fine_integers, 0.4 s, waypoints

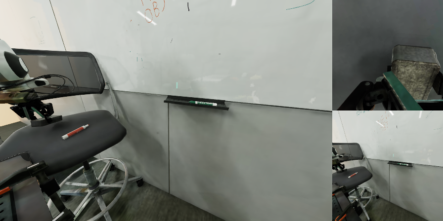R 268 467 61, 9 14 -99, -76 65 2, 52. Camera 249 -316 302, 75 55 -38, 59 -81 -2
26751,46696,6057,-12429,27289,1343,5179

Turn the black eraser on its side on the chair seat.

28546,45482,9037,-8918,32812,-208,1200
